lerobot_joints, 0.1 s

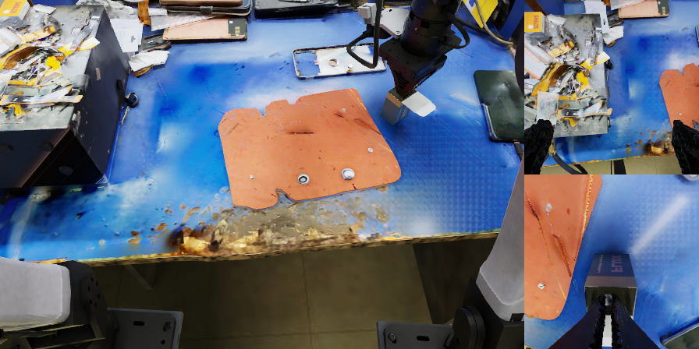R joints 6 117 94 -66 0 -34, 385 -186 68, 0 0 -100, 64 -77 0, 8. L joints 13 76 100 -84 7 10, 275 273 318, 49 -1 -87, 0 -100 1, 94. Camera -82 -3 545, 53 6 -85, 6 -100 -3
{"right_j1.pos": 6.5, "right_j2.pos": 117.4, "right_j3.pos": 93.5, "right_j4.pos": -66.4, "right_j5.pos": 0.0, "right_j6.pos": -33.6, "right_grip.pos": 8, "left_j1.pos": 12.5, "left_j2.pos": 76.5, "left_j3.pos": 99.9, "left_j4.pos": -84.1, "left_j5.pos": 6.8, "left_j6.pos": 9.9, "left_grip.pos": 100}

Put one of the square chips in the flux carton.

{"right_j1.pos": 6.5, "right_j2.pos": 117.4, "right_j3.pos": 93.5, "right_j4.pos": -66.4, "right_j5.pos": 0.0, "right_j6.pos": -33.6, "right_grip.pos": 24, "left_j1.pos": 12.5, "left_j2.pos": 76.5, "left_j3.pos": 99.9, "left_j4.pos": -84.1, "left_j5.pos": 6.8, "left_j6.pos": 9.9, "left_grip.pos": 100}
